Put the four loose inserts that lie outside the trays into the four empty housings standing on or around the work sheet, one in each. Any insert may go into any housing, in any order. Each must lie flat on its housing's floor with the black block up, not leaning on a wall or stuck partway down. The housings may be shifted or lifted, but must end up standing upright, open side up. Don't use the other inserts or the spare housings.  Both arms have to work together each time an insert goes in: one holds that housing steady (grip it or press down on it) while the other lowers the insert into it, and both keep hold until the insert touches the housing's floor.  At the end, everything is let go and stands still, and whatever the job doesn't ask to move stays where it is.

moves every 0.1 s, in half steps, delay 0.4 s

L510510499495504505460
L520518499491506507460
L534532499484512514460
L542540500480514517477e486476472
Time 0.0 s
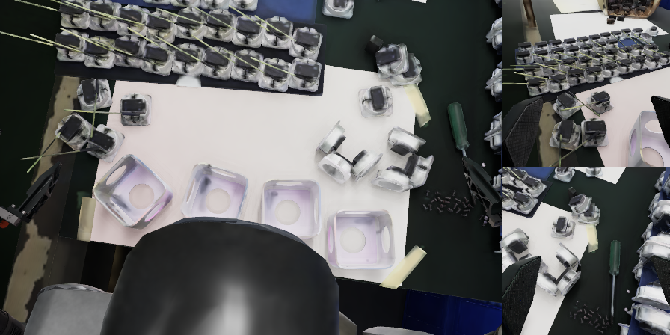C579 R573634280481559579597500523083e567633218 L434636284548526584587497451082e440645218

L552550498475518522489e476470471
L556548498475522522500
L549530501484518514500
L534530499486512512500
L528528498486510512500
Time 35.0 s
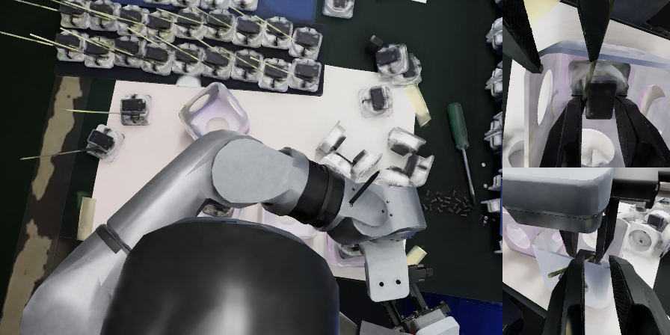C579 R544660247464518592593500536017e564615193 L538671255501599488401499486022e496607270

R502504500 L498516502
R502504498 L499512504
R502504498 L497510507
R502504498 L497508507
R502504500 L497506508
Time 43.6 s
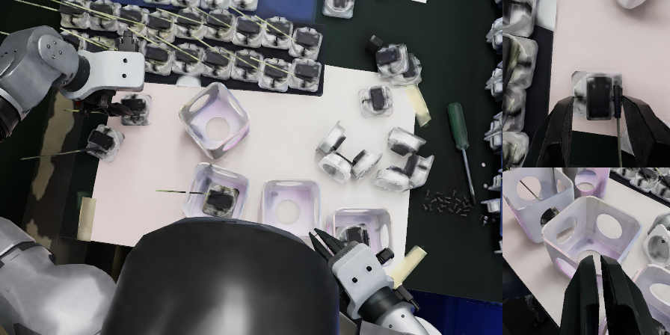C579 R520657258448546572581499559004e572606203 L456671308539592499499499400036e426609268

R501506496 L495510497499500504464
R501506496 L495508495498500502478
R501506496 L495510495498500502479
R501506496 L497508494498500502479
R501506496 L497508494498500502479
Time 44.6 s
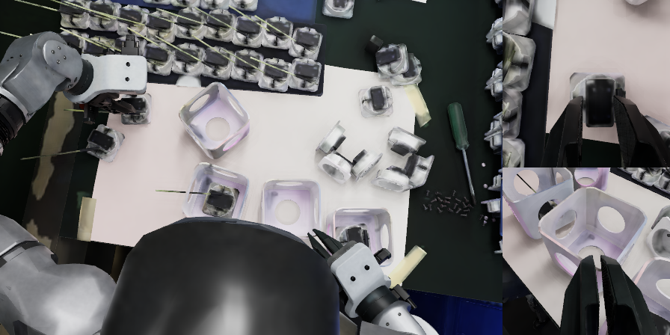C579 R520660257448546572581501559004e571609202 L456673308539592500499500400021e427610268

R500504498 L543428506500526498490
R502504498 L543440506502526500490
R502504498 L549452503502528500490
R502504498 L553462500502530500490
R502504498 L562474495502536500490
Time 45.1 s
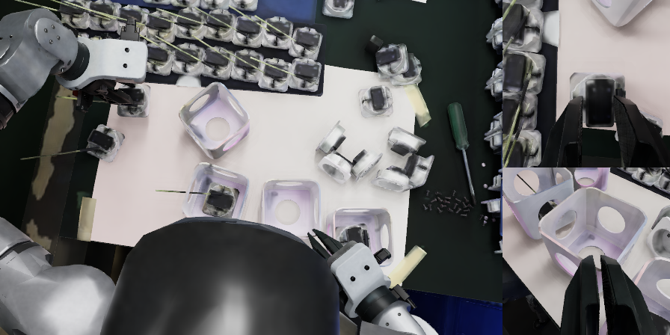C579 R520660257448546572581501559004e571609201 L459661308538592496492499400021e427605269

R502504498 L566482492502540500490
R502504498 L567490486502542500490
L566492482504542499490
L563494475504542499490
R500504498e505498509 L564492470504544499490
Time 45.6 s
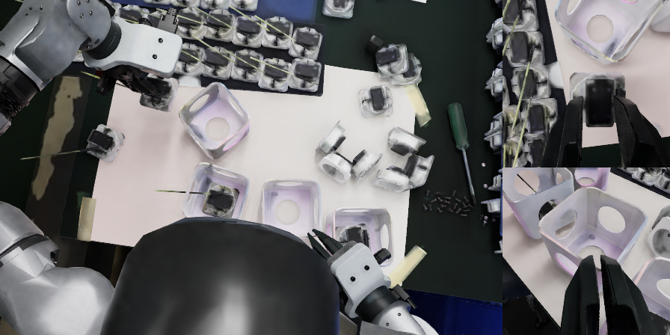C579 R520660257448546572581501559004e571609201 L471653307536592487469498405021e432603274

R500504498e506498511 L563492462502544500490
R502504498 L561492459502544500490
R502504498 L556494453502544500490
R502504500 L556494451504546497490
R502504500 L553492448504546497490
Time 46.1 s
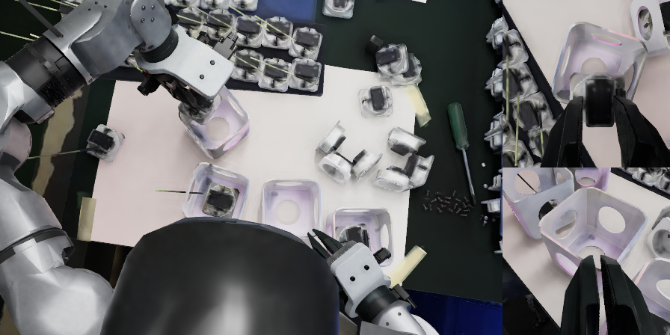C579 R520660258447546571581500559004e571609202 L484653303531592477444499417021e439604279

R502504500 L551492446504546499490e540482514
L548492442502546500490e542478512
L546496439500546500490
R502504500 L544498431498546498490
R502504500 L543494433500546498490
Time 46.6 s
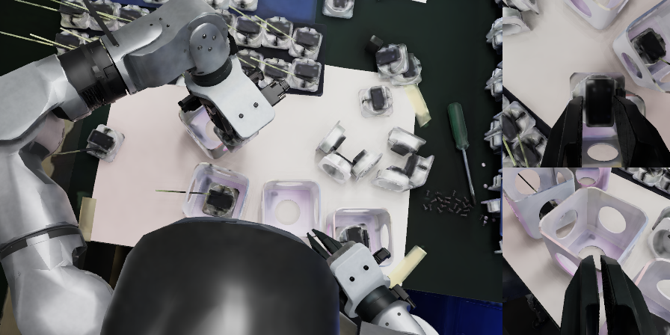C579 R520660257447546571581500559004e572609203 L497652291522592468418499442021e447605283

L537492438500542498490
R502504500 L531494449502538498490
R502504500 L524494458502530498490e538478500
L515494476502520500490e526474500
L511496476500516500490
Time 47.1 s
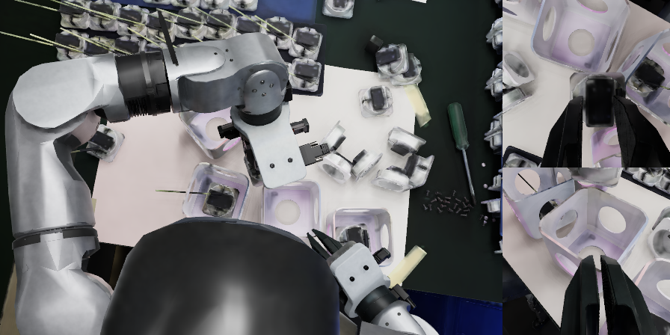C579 R520660257447546571581500559004e572609203 L506652277510592463404499473021e457602285

R502504500 L512498474496514499490
R502504500 L515496476498514498490
R502504500 L513494480500514498490
R502504500 L510492484500512498490e518480497
L508494487500510498490e516478496
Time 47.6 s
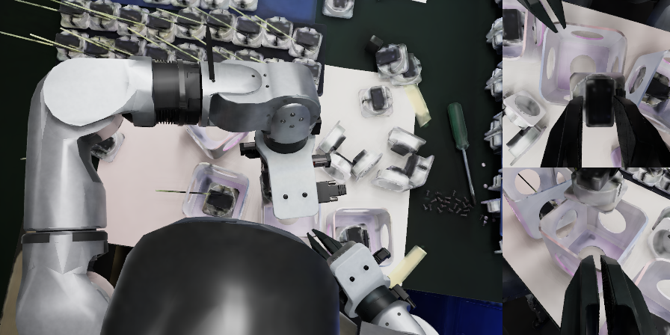C579 R520660257447546571581500559004e572609203 L510652270503593463400499491021e464600285

R502504500 L508496485498508500490
R502504500 L508498485498506500490
L508494487498506498490
Re505498509 L507494491
R502502500e505498509 L505494491
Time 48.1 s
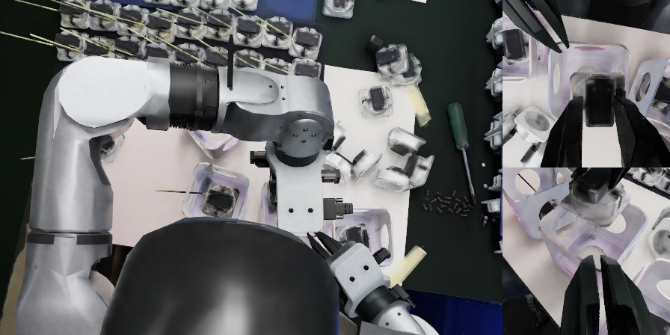C579 R520660257447546571581500559004e572609203 L512652267500593463400500499021e467598284

R504504497 L505494493e508488497
R504504497 L505494495e508488497
R504504499 L503494495
R504504499 L503496495
R502504500 L502496498
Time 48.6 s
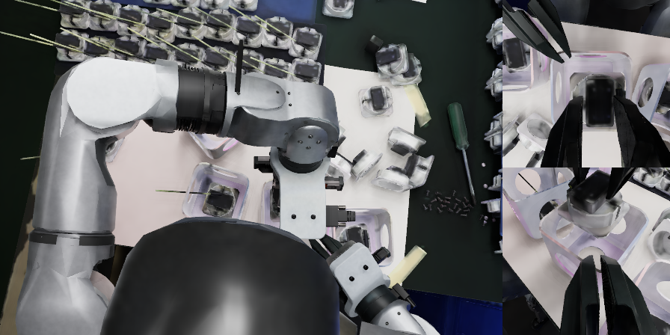C579 R520660258447546571580500560004e572609204 L513652265499593462400499502021e469598284

L502496500
L502496500
hold
hold
hold
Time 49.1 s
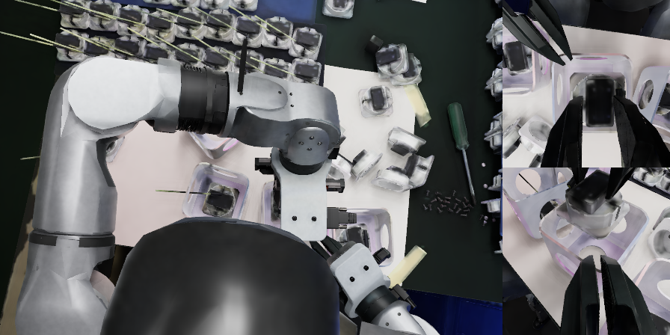C579 R520660257447546571580500560004e572608204 L513652265499592462400499502021e469597284

hold
L502514500
L504528497
L502556498
L500570500
L498558502
L497550505
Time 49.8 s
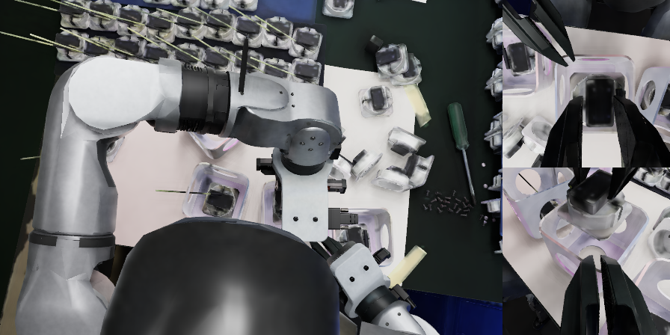C579 R520660257447546571580500560004e572609204 L513652264499592461400500502021e470597284

L497546505
L496546503
L497540505
L497528505
L496524503
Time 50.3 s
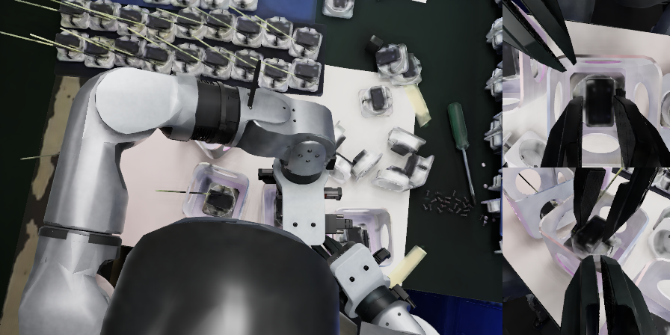C579 R520660257447546571580500560004e572609204 L514663263500592460400501502021e472603284

L494522501
L494522501
L494518501
L496518501
L496516499
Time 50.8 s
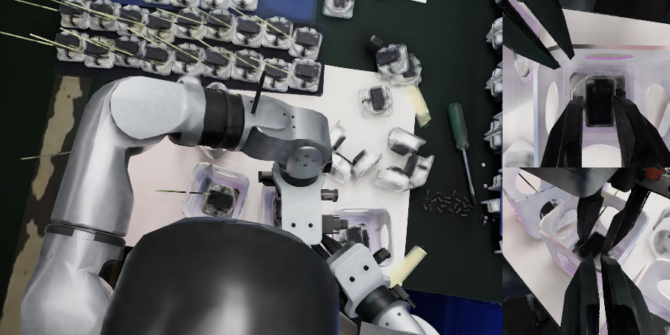C579 R520660257447546571580500560004e572609204 L514670263500592461400501501021e473608284

L496518499
L496518499
L496516499
L496514501
L496514501
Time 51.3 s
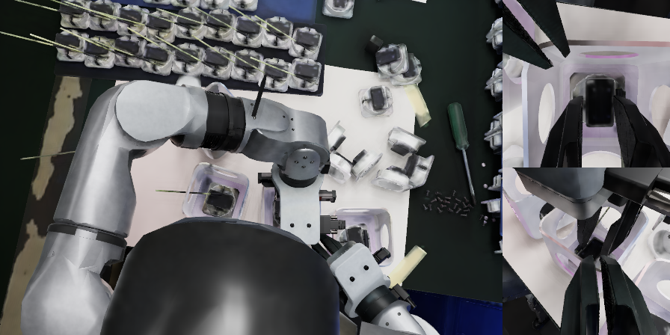C579 R520660257447546571580500559004e572609204 L514672264500592461400501502021e473609283

L496514501
L496514501
L496514501
L496514501
L496514499
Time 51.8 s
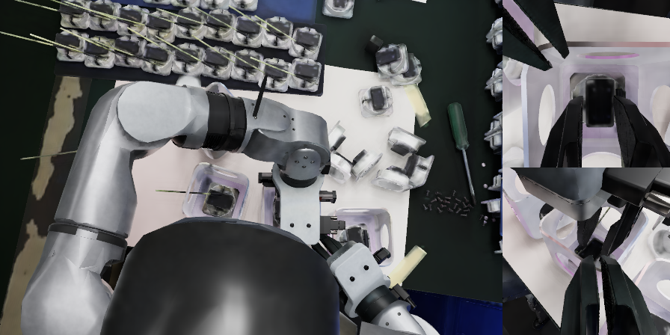C579 R520660257447546571580500559004e572609204 L514672263500592460400501503021e473610283

L496514499502500502514
L496514499502502502508
L494514499502502502506
L494506499
L496504499
L496502501
L496482501
L498460500
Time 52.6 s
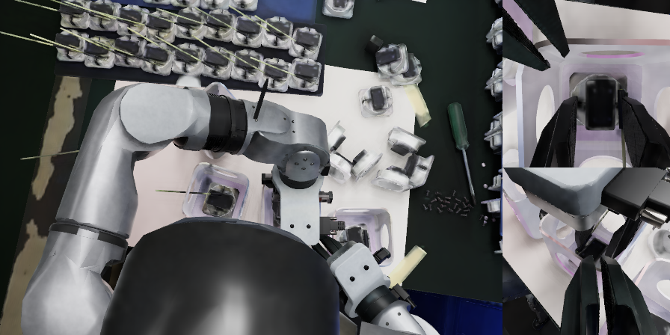C579 R520660257447546571580500559004e572609204 L514674264500592461400501502030e474610283

L500434500
L505418493
L505428491
R500486500 L500434498496494499500
R500472502 L493438509496492499500
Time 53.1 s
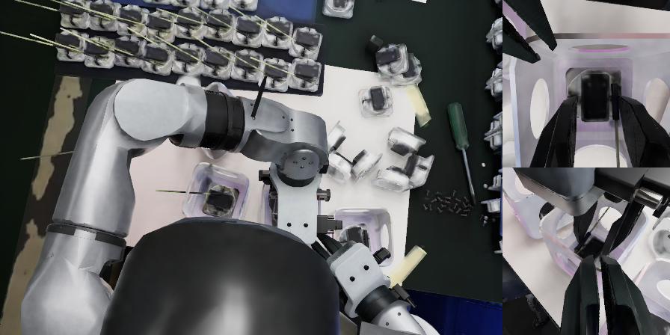C579 R520660257447546571580500559004e572609204 L513672265498593463400499504030e473609283

R495466509500496500500 L476454532496482499506
R489462524507492505500 L464474546496476499506
R484460529509492509500 L463486550498476498500
R479466535510486511500 L459492549498476498500
R474472542508482511500 L453496553498474498500
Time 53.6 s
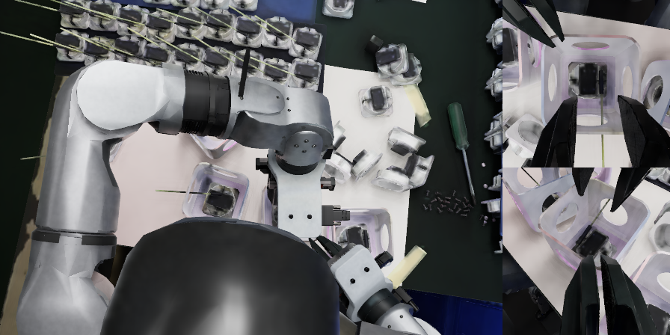C579 R520660256448551569580500560004e573606206 L512657267499593463400499500030e468599284

R472476546508478511500 L448496556498472498500
R472482545506476511500 L445496555500472498500
R472486546506474511500 L443496553500472498500
R474488546503474510500 L441496553500472498500
R474490542501474508500 L438498547500474498500
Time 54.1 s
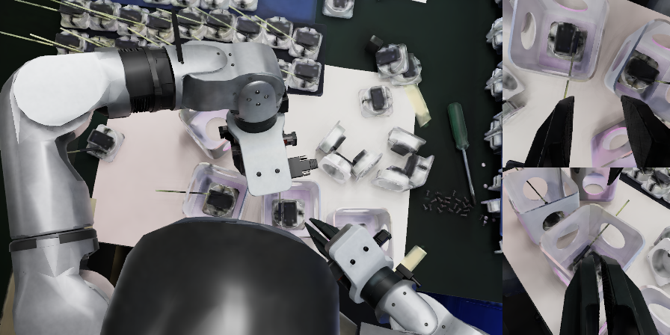C579 R519656261442549565574500567004e575605210 L503655277506593463402499482035e458598284

R474490544503472508500 L434496546500472498500
R474490544505474509500 L435496542500472498500
R476490546505474509500 L433494536500472498500
R476488546505472509500 L432494530500472498500
R479486548505472507500 L431494526500472498500
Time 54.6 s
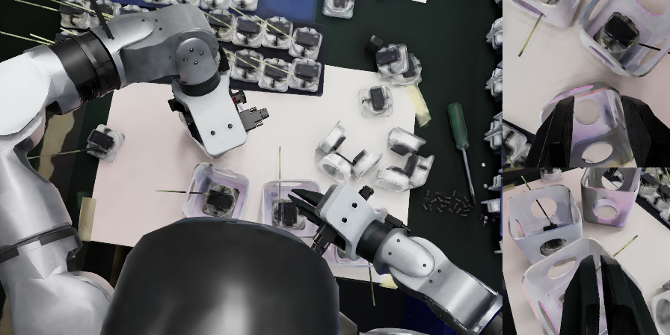C579 R512655271426544551558503581004e575615217 L488655290514593465408499460035e445598282

R479486550507472507500 L430500520499472496500
R478486554507472509500 L427502515501472496500
R479484550509474509500 L437502509501476496500
R483486549511474506500 L440512505502476498500
R481480551513474506500 L439522501499476496500
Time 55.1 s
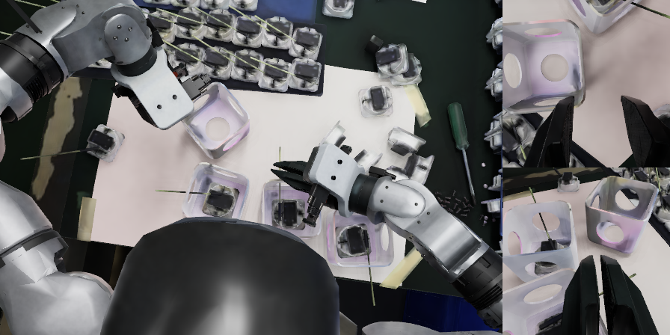C579 R507656280415540534539505592004e572624229 L472655297521593469419498442035e436599277

R482478553513476508500 L435526499500476498500
R490480540513484506500 L458516502502484498500
R493480533513488504500 L467510499504486497500
R491476532515488504500 L469512496502486498500
R487472534515486506500 L465514493502486500500
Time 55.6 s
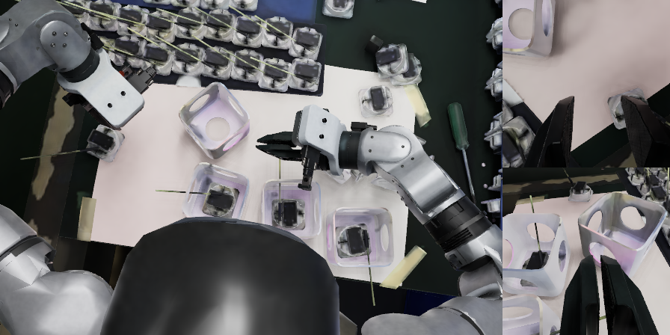C579 R502656289408536516520508598004e566630241 L457659297526593472431498428035e430600272

R491474532515488506500 L471512496502488500500
R492474529515490506500 L473508498502490500500
R494474525515492506500 L480508499500492500500
R493472523513494506500 L482506501502492500500
R493470523513494506500 L484504500502492498500
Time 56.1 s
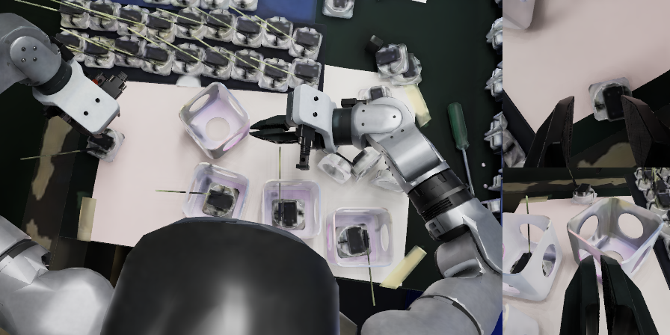C579 R500657293407535507511508599004e562631248 L450662296529592475437499422035e427602269

R491470522515494506500 L486504500502492498500
R491470522515494506500 L486504500500492500500
R491470522515496506500 L488502500500492498500
R491470522515496506500 L490502499500494498500
R493470519515496506500 L494500501502494498500
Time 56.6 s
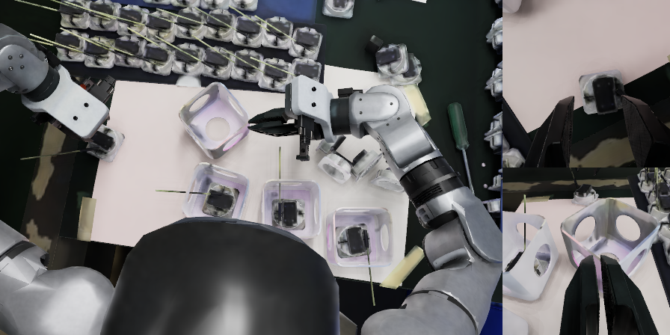C579 R499658295406534503506508599004e559631252 L446664295530593477441499419035e426602268

R494468517515496504500 L496498503
R494468515515498504500
R494468515515498504500
R494468515515498504500
R496474513513498504500
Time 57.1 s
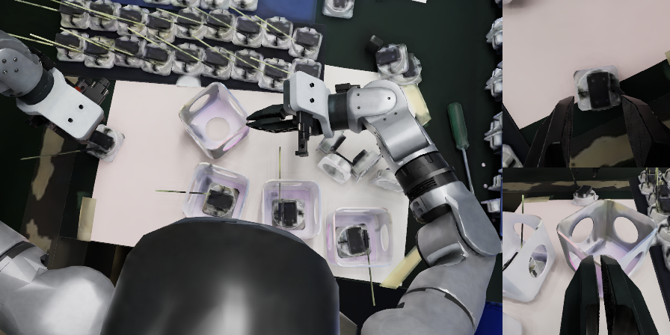C579 R499658296406533501504508600004e557631253 L444665295531592478443499418035e425603267

R495482507508500503500
R497490505
R498496502
hold
hold
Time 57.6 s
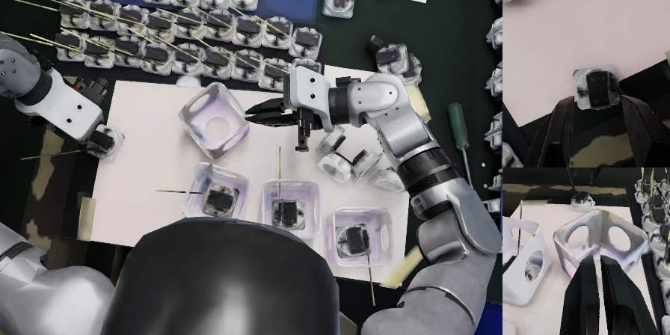C579 R498655298405532502503503600004e557631254 L444665295531592478444500417035e425603267

hold
R502510502 L499514496
R503518504 L501530494500502500500
R503524504 L501540492
R502528502 L501544492500506502500
R502526498 L497534494
R499524496 L497526496
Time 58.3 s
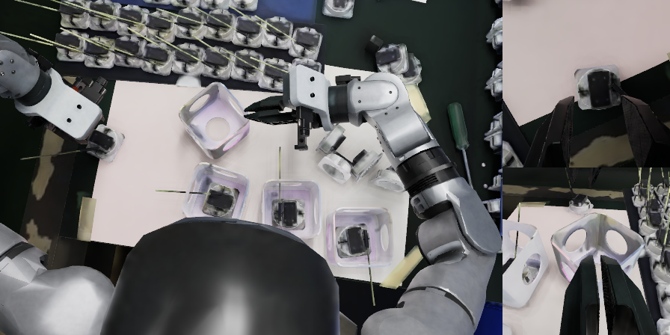C579 R498655298405531503503501600004e557631254 L444666295532592479445500416035e425603267

R501518494 L498516498
R499516494 L500512498
R499512494 L498508498498504502465
R499510494 L499506496498504502465
R499508492 L497504496498504502478
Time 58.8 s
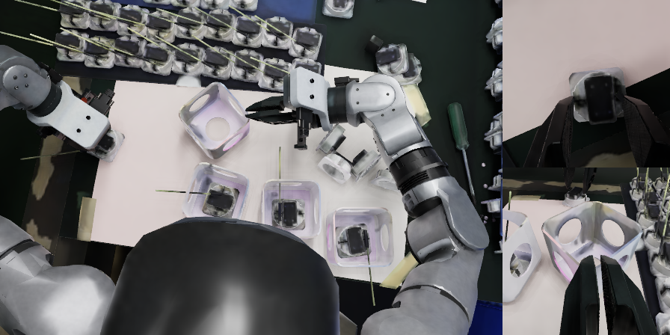C579 R499659299405531503504500600004e554632255 L444673294533592479445501417035e426607268

R499506492 L497504494498502502478
R497506492 L497504496498502502479
R497506492 L503488495
R499506494 L512472496498504500490
R499506494 L530450500498508500490
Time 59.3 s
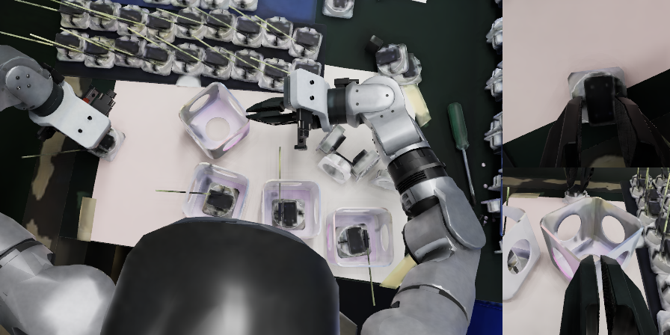C579 R499660300405531504504500600004e554633255 L444674294532592479444501417022e427607269

R499506494 L545440504500510500490
R499506496 L541452502500506498490
R499506496 L546454499499506496490
R499504496 L553446502499508496490
R500504498 L564434507501510496490
R500504498 L545454504499508496490
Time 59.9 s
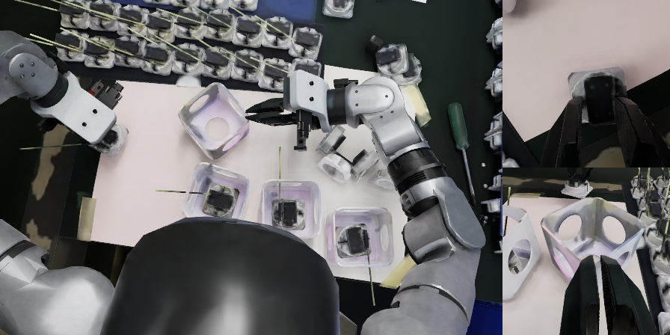C579 R499660299405531503503500600004e554633255 L448666294529593478440499420022e426602268

R502504498 L551464503499508496490
R502504498 L566464507499512496490
R502504498 L564466507501512496490
R502504500 L568478506501512496490
R502504500 L576488507501512496490
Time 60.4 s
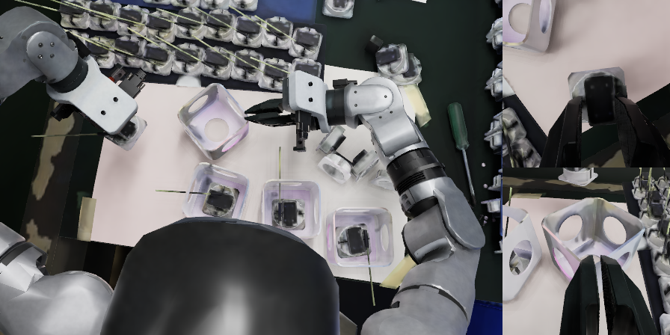C579 R498660299405531503503500600004e554633255 L457656295528593475436498423022e427598268

R502504500 L586488508501516496490
R502504500 L562488507501510496490
R502504500 L552488509501508496490
R502504500 L548488509503506495490
R502504500 L550486509503508495490
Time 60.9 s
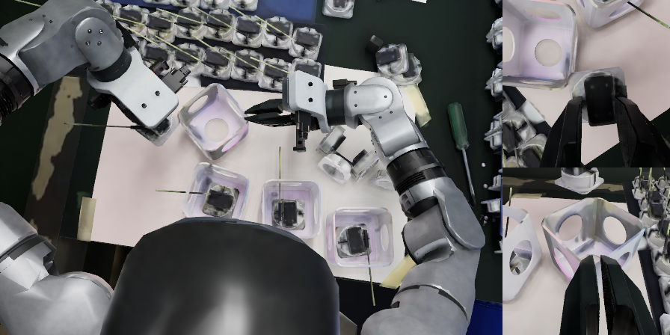C579 R498660299405531503503500600004e554633255 L468653295525593472430498429022e432597273

R502504500 L542486508503506495490
R502504500 L538486509503506495490
R502504500 L531486508503504495490
R502504500 L527486506503504495490
R502504500 L525486506501504496490
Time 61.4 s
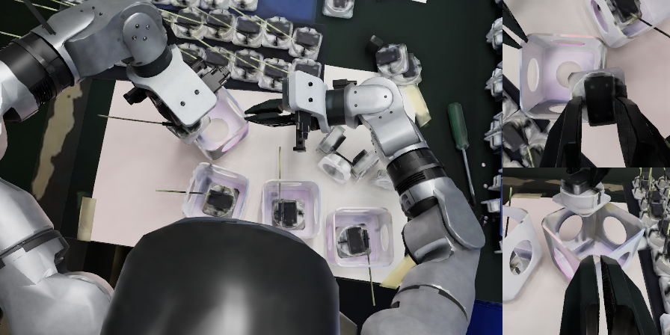C579 R498660299405531503503500600004e554633255 L480653296523593470425497434022e439597278

R502504500 L525486504501504496490
R502504500 L523486505503504493490
R502504500 L521486505503504493490
R502504500 L523486505503504495490
R502504500 L519486503501504496490
